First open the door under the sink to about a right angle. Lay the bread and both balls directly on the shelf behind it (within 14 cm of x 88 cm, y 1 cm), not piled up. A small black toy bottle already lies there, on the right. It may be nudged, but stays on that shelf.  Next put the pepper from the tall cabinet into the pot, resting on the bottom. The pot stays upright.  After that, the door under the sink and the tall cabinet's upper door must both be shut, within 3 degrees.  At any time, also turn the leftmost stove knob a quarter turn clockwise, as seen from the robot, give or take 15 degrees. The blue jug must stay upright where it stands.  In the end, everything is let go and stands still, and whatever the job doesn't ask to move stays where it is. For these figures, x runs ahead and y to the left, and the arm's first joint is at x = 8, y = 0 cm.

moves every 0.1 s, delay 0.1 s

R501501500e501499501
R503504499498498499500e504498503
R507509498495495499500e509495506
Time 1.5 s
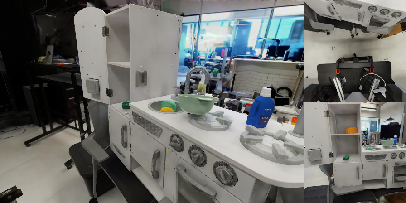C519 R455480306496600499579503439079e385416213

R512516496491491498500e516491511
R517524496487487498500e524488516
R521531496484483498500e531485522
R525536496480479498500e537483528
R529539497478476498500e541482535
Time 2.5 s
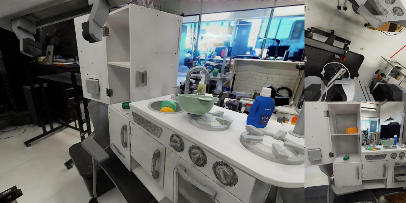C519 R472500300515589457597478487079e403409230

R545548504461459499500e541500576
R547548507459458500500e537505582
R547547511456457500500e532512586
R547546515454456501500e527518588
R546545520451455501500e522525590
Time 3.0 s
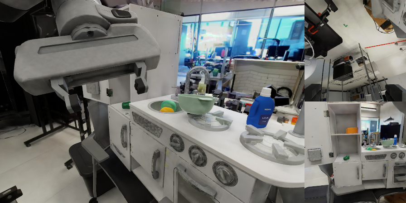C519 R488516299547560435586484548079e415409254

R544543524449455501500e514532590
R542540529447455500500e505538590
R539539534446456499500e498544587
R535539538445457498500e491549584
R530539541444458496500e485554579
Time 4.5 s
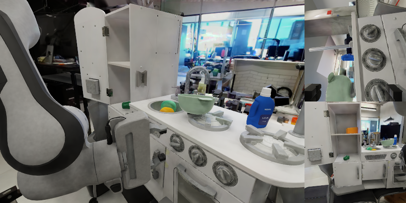C519 R509555335592492538506600507079e404455317

R497526518470480490500e475544513
R497522515475484491500e478538510
R498518511480487492500e482531507
R499513508486491494500e486523505
R500508505490494496500e490516503
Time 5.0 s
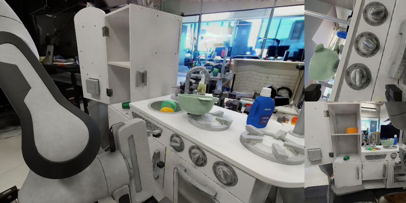C519 R507563340581498559518596479079e397467321

R500504504494496498500
R500502503496498499500
R500502502496498499500
R500502502497499499500
R500502501497499500500
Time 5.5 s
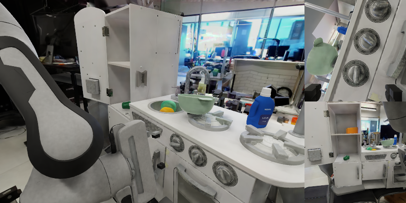C519 R507564341579499561521595475079e396469321

R500502501
hold
hold
hold
hold
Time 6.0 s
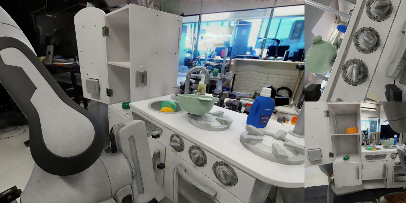C519 R507565341578500562521594473079e395470321

hold
R507500505501500501460
R514501510502500501460
R520501514503500502469
R525502516504500503490
R525503513505501503507
R523504511505501503500
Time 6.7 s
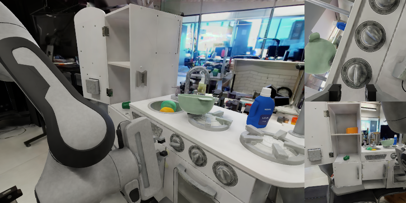C519 R511564346578500563521594474029e397471322

R518504507504501503500
R514504505504500503500
R510504503503500503500
R507503501503500503500
R505503499503501502500
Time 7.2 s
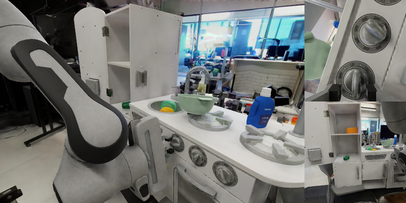C519 R516565349578500563520595476029e401472323

R504502498503501502500
R504502498503501502480
R504501498503501502480
R504501498502501502493
R504499499
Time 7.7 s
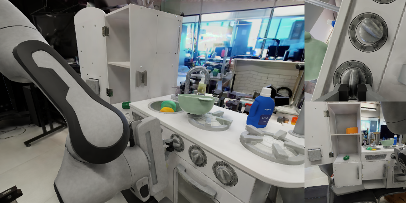C519 R516566349578501563518595476010e402473323

R504499499e501502501
R504499499e501502501
R504499499
R504499499
R504499499
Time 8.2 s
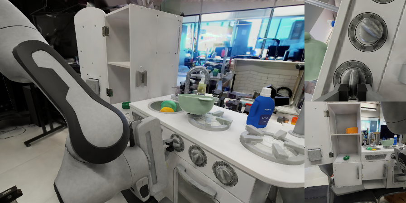C519 R516566349578501563517596477010e402472323

R504499499
R504499499
R504499499
R504499499
R504499499
R504499499507501504500
R504499499513501509500
R504499499524501518500
R504499499532501525500
R504499498540501531500
R505499498545501535500e536475493
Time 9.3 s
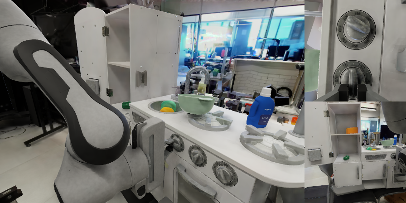C519 R516566349578500563500600500010e403471322

R505500498547501538500e537474492
R505500498548501539500
R505501498547501539500
R505502498546501538500
R504503498541501534500e529484491
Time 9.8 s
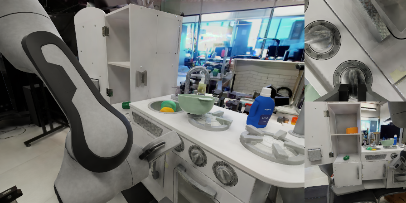C519 R516564349577500563457573553010e412464320

R504503498536501530500e522490493
R504504499527501523500
R504504499520501517500
R504504499513501511500
R503505499507501507500e507501499
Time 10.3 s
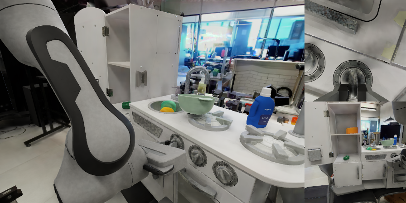C519 R516564349578500563441532574010e417460318

R503505499504500504500e505502500
R503505499502500503500
R503505499501500502528
R503505499500500502528
R503503500501500501516
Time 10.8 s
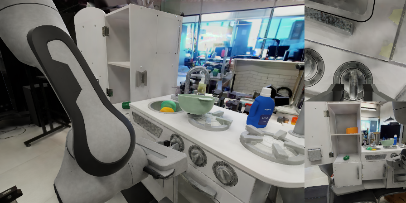C519 R517564348578501562440526575031e418460318

R501501501
R500500502
R498499502
R498498501
R499498500
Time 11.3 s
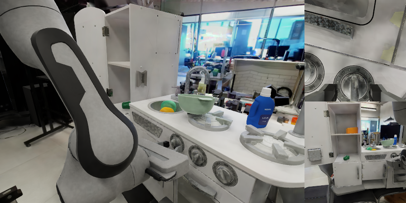C519 R517565348578501562439525576038e419461318

R499498500
R499498500
R499498500
R499498500
R499498500
R499498499
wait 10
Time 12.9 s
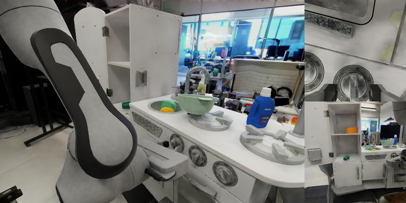C519 R517565348578500563439525575038e419461318

hold
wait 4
R495501496
R489502492
R482506487499501502500
R477509485499502504500e480500503
